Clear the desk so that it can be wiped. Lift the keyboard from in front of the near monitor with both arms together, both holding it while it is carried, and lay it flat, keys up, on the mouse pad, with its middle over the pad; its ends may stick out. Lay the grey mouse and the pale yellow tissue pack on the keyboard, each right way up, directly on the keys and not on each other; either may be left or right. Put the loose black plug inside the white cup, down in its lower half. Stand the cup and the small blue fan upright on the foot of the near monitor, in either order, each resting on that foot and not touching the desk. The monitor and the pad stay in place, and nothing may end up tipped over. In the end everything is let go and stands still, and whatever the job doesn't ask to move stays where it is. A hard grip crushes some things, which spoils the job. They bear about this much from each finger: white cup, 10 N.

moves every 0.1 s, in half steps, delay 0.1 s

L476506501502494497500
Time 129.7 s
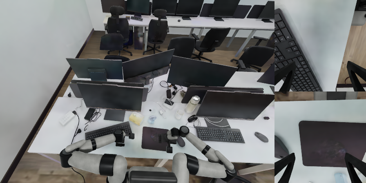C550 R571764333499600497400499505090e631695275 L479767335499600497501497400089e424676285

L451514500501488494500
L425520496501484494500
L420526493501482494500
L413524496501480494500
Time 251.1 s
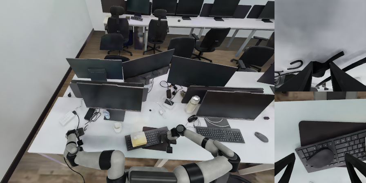C550 R571765333499600497400499505089e621667283 L377793361483590540410502457028e424697290

L498506492497500501490
L496500495499500502490
L498500499499500502491
L500500500499500502493
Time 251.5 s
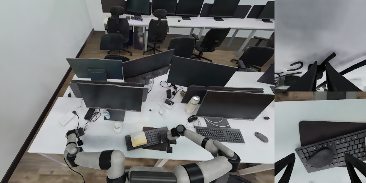C550 R571765333499600497400499505089e621667283 L377794361483590540409502458013e424697289

L497500501499500502494
L498500499500500500495
L498498499500500500495
L498498499500500500505
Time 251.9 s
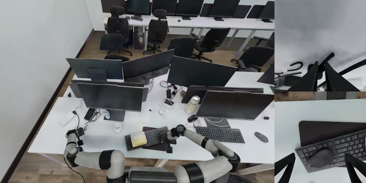C550 R571765333499600497400499505089e621667283 L377794361482590539409501458012e424697289

hold
hold
hold
L500500500500500500520
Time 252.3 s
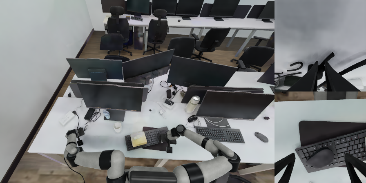C550 R571765333499600497400499505089e621667283 L377794361482590539409501458012e424697289

L500500500500500500520
L500500500500500500514
hold
hold
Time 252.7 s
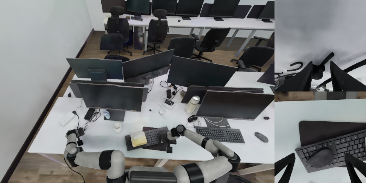C550 R571765333499600497400499505089e621667283 L376794361482590539409501457030e424698290

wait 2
L504500505
L506500509
L505500508
L505500508
L504500509
L503500511
L502498508
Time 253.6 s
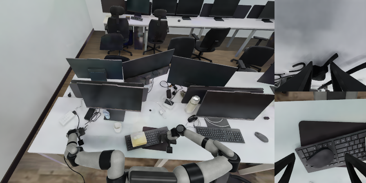C550 R571765333499600497400499505089e621667283 L378794362483590539409501458030e425698290

L501498506499500502495
L499498506499500502495
L500498507500500500490
L500500507500498500491e498510496
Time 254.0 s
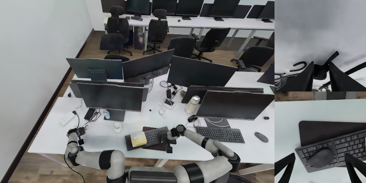C550 R571765333499600497400499505089e621667283 L378794363482590539409500458023e425698291

L498498503500500500490e496508495
L502502501500502500491
L498508492497500501492
L499504494497500501493
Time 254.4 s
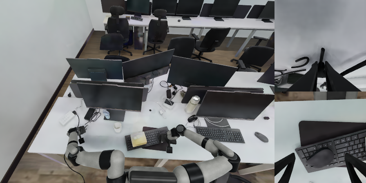C550 R571765333499600497400499505089e621667283 L378793365482590540409501458013e425699291

L499504494497500501495
L497502493497500501495
L499502494500500500505
L499504494
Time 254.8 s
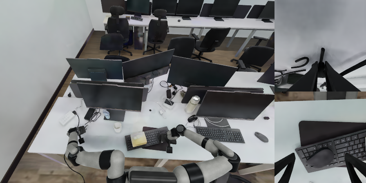C550 R571765333499600497400499505089e621667283 L378793365482590540409501458012e425699291

L500504496
L504504500
L504504500
L504504500
L503504499
L504504500
L504500500
L506496499
L513494501
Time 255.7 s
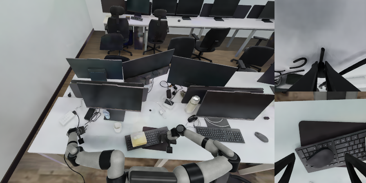C550 R571765333499600497400499505089e621667283 L378793364482590540409501458012e424698290

L514492504
L510476506
L506462509
L502434513
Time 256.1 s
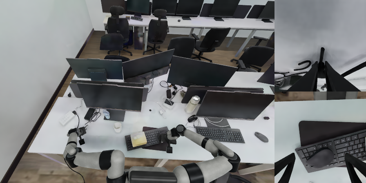C550 R571765333499600497400499505089e621667283 L381793362484591538409501458012e423694288

L493406515
L488424519505498503500
L488458516
L496486510
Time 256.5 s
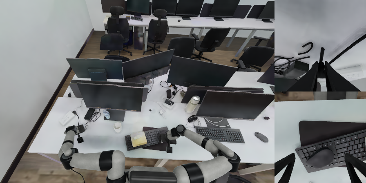C550 R571765333499600497400499505089e621667283 L379781363482590539409500458012e421688285

L503494507
L502492508
L501490510
L502492508
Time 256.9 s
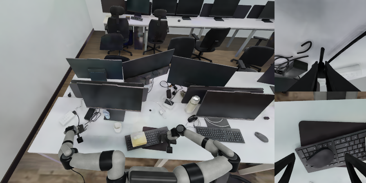C550 R571765333499600497400499505089e621667283 L379781363482591538410500457012e421687285

L501496506
L501496506
L500496504
L501496503
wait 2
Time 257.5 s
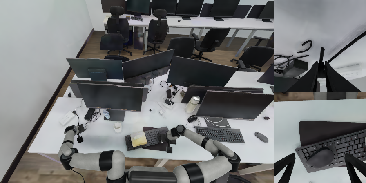C550 R571765333499600497400499505089e621667283 L380781363482590539410500457012e421687285

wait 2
L501500503e500500500
L507496511504498498500e500500500
L515490521508496495500e500496500
L526484535513494494500e500494500
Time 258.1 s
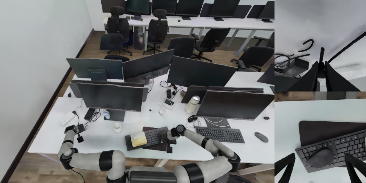C550 R571765333499600497400499505089e621667283 L381780365483590540410503456012e421687285

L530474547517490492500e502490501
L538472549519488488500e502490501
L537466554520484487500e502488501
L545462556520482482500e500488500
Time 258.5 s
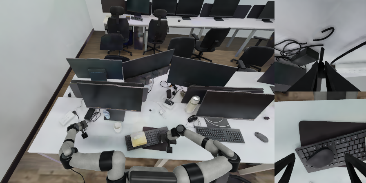C550 R571765333499600497400499505089e621667283 L389775375487585550415516449010e422685285

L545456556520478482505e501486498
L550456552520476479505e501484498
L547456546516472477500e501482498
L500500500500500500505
